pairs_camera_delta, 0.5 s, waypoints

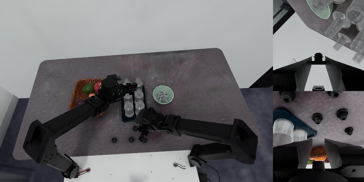R 17 186 853, -53 20 82, -48 73 -48, 24. L -13 -28 838, 69 -34 64, -67 3 74, 28. Camera 920, -1 -51 -86

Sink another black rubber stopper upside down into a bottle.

R: position x=+4 y=+19 z=+25 rotation rx=-2.7 ry=+9.0 rz=-5.9 grip=+1 | L: position x=+11 y=-37 z=+30 rotation rx=+8.1 ry=-17.1 rz=+14.8 grip=-28
